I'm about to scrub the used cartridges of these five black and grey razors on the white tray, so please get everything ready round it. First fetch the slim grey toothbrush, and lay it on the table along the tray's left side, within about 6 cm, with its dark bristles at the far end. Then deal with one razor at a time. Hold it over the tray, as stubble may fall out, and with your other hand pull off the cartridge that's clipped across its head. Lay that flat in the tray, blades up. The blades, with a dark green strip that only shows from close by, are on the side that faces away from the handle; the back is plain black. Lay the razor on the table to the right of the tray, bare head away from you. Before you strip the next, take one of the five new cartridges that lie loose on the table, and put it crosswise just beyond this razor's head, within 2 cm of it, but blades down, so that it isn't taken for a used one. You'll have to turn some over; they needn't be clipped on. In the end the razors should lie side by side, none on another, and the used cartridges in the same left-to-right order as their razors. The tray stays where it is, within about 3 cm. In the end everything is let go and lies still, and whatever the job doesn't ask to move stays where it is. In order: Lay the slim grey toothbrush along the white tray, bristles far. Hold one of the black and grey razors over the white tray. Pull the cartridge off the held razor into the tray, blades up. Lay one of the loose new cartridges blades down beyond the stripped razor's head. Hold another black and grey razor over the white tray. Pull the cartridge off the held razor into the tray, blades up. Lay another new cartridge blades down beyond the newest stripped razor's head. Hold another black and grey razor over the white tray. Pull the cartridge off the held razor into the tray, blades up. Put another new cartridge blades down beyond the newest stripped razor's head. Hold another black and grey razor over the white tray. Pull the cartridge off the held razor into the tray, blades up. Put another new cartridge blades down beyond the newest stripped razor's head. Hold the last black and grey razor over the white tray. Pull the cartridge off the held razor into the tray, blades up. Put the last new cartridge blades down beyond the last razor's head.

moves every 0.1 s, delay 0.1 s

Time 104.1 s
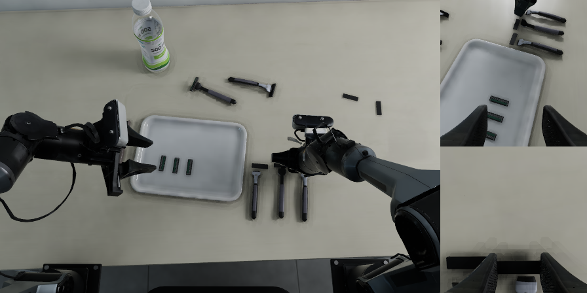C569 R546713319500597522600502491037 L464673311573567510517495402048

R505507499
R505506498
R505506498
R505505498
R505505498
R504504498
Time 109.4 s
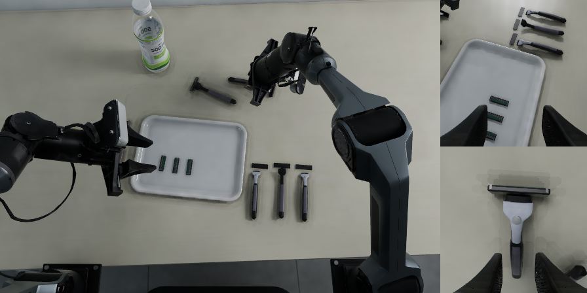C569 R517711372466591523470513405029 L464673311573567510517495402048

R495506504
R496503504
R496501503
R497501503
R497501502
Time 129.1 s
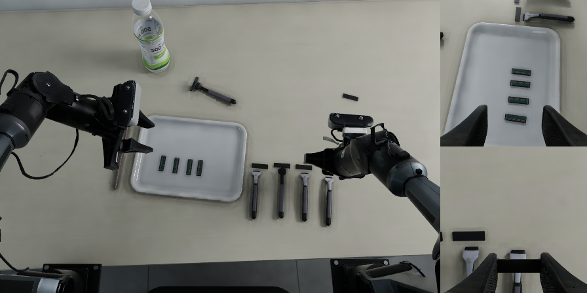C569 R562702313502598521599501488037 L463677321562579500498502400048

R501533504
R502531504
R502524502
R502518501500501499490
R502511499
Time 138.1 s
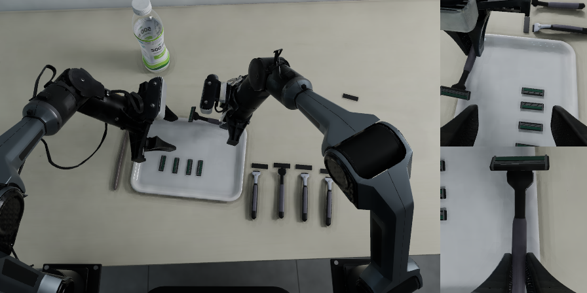C569 R500705340461592496512509599012 L474685327564577498498499400063

R494489470497484515490 L521521510
R495490484498491509490 L514515507
R496490492499495505490 L510511506
R497491496500498503490 L506507505
R498492498 L504505504
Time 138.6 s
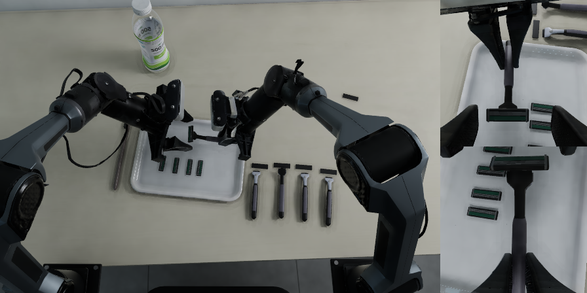C569 R498704331449585486494513599012 L481691329564577498499498400063

R498492498 L503503503
R498492499 L502503503
R498493499 L502502503
R499495499 L501501503
R499497500 L501500502
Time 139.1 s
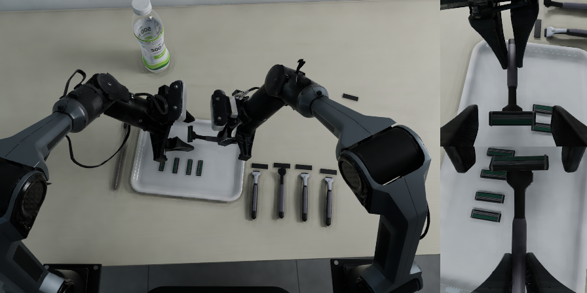C569 R498702331448584485494513599012 L482692330564577499499499400063

hold
hold
hold
hold
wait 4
L500500500500500499460
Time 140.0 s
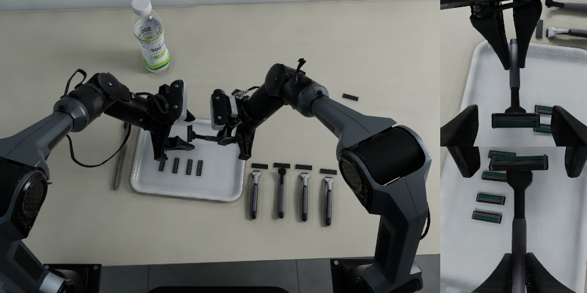C569 R498702331447584485493513599012 L482692330564577499499499400063

L500500500500500499460
L499500500500499500460
L499500500500499500464
L499500500500499500464
L499501500500500500463
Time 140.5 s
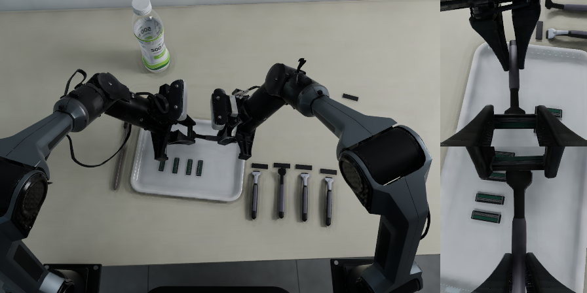C569 R498702331447584485494513599012 L482692330564577499499500400038

L498499499
L497497499
R503501497499502499490 L496492499
R506500496499504499490 L493488499
R522499488497514498490 L492485499
R537501482495523496490 L491485500
R558504475493535493490 L493493500500499504490
R576507474491544490490 L493501503501496508490
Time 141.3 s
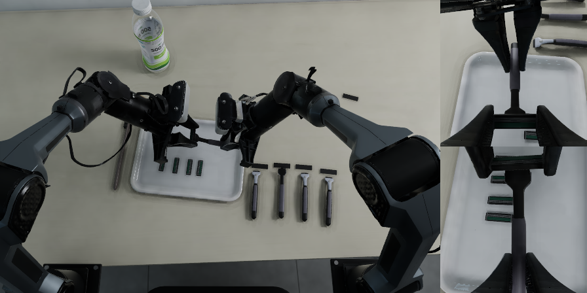C569 R501698325444583490505516599012 L485688326566575494492499400038

R590512473490550488490 L497517501502494516490
R586509473492549489490 L508529491503499523490
R576507470493547491490 L526536477503504526490
R575509469492547492490 L533543470502507528490
R575512468492547491490 L527544477502505524490
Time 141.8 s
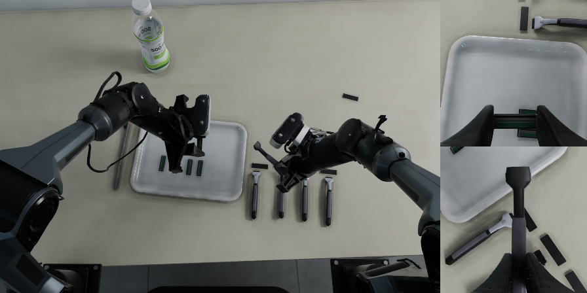C569 R534700311456589511565523572012 L489697322546589497493500400038

R576515467492547491490 L520542485503504520490
R575517467493546491490 L510534494503502512490
R574518467493545491490 L505527500502500506490
R563521471494538492490 L502517503502500502490
R552523475495531493490 L500512504
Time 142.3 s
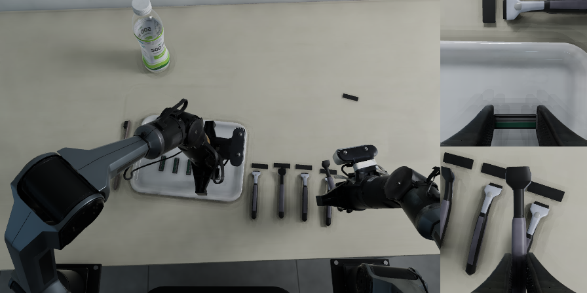C569 R563704297477595521597520515012 L495712316526596496489499401038

R532525485497520495490 L499507502
R518525492499511496490 L499504500
R509522496499505497490 L498503499
R504517498499502498490 L498502499
R503511498 L498502499
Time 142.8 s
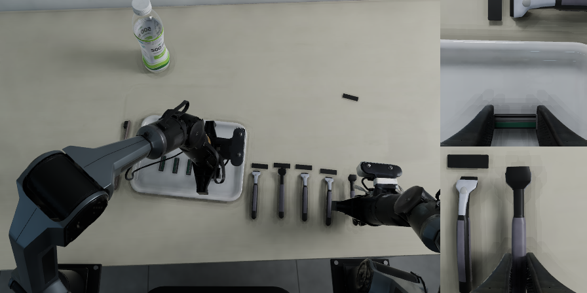C569 R572712292486597522598516492012 L496714317526596498489501401038

R502508498 L499502499
R502506497 L499502499
R501505496
R501505496
R501505496
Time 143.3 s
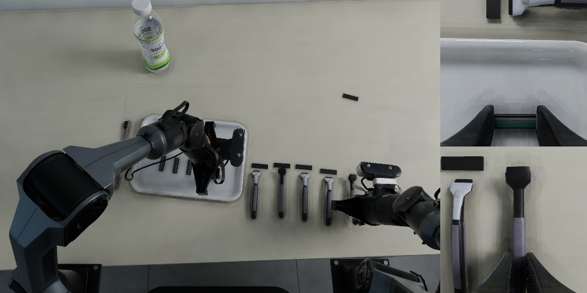C569 R573713292487596523598516492012 L495714316526597498489500401038

R501504497
R501502498
hold
hold
hold
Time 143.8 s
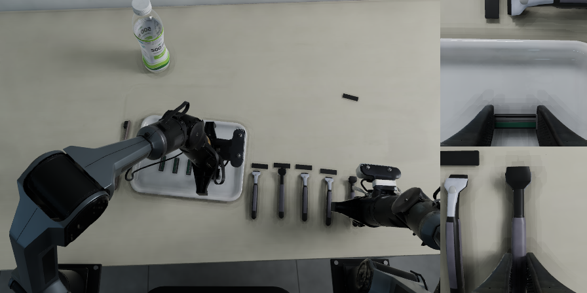C569 R573714291487597522598515491012 L495714316526597498489500401038

R500500500500501500517 L500499501500500500514
R500500500500500500517 L500499500500500500511
R501498500500500500513 L500496500500500500510
R501496500 L500493500
R501489500 L500485500
R502482502 L500477500
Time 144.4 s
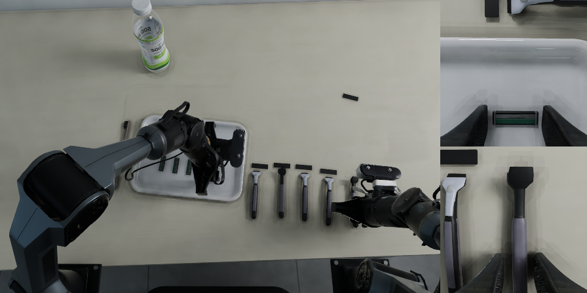C569 R573714291488597522599514491028 L495714316525597498488501401048

R504475514501501500500 L501469500
R505473526501503499500 L502465501
R507474547501505498500 L501470501
R506478561500506497500 L501476500
R507483572500506496500 L500484500
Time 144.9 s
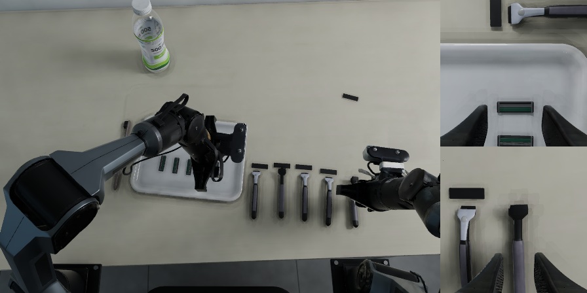C569 R575706301490597522598513488028 L495706316525597498487501401048

R506487575500507496500 L501489500
R506491577499507496500 L501491501
R506494577499507496500 L501491501
R507497577499507496500 L501491501
R507499576499507496500 L501491501
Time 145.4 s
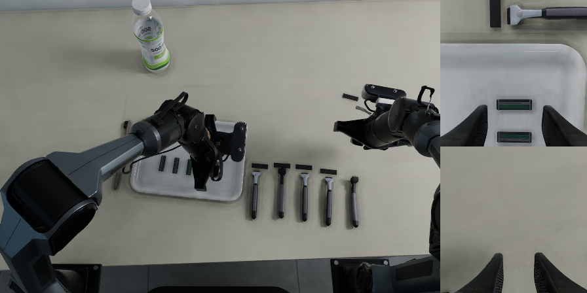C569 R578703333498597522598507479028 L495705316525597497487501401048

R507501572499507496500 L501493501
R506502567499507496500 L501495501
R504501550499505497500 L500498500
R503500535499504498500
R502498517
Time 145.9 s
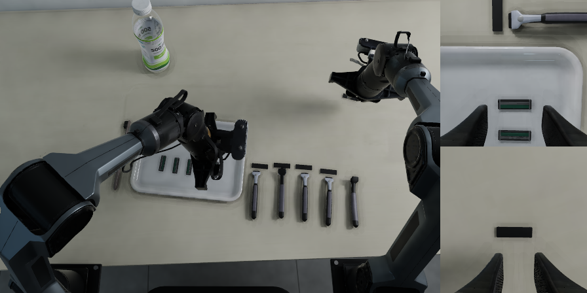C569 R581706360505598521596502471028 L496703316526597498488501401048

R501496507
R500495502
R500495501
R500495501
R500495501
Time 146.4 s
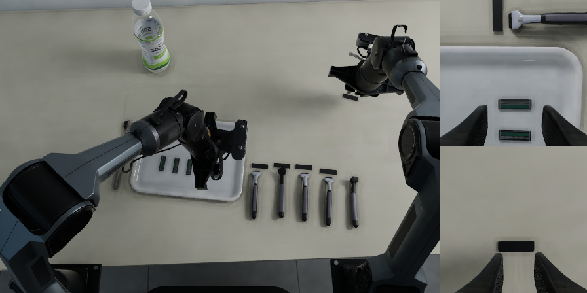C569 R582706363505598520595501469028 L496703316526597498488501401048

R500495501
R499496501
R499497501
R500498501
R500498501
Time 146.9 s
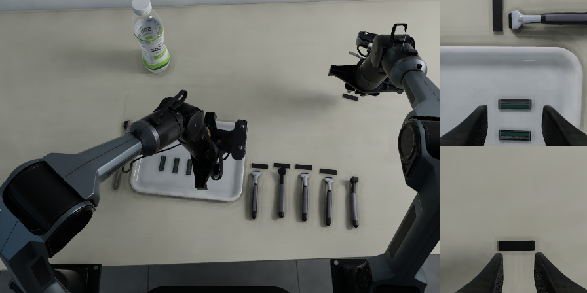C569 R582705363506598520595501469028 L496703316526597498488501401048

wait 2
R500502500500500500528
R500505500500500500528
R500513502500499500515
R501520502
R501527503
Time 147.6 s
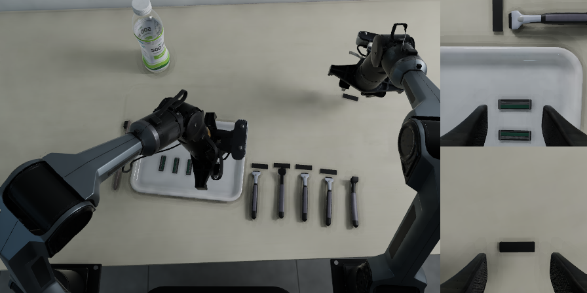C569 R582706363506598520595501469055 L496703316526597498488501401048

R500531502
R500527501
R500521500
R500514500
R500509499
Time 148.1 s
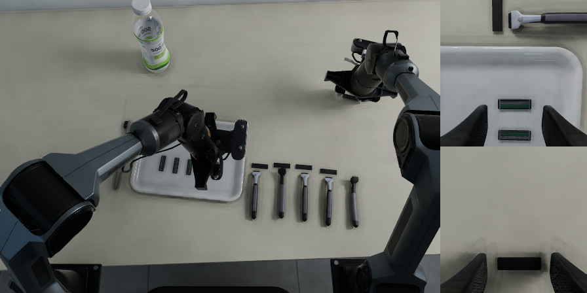C569 R582714364506598520595501470055 L496703316526597498488501401048

R500507499
R501507498
R500507498
R500507498
R500506498
R500504499
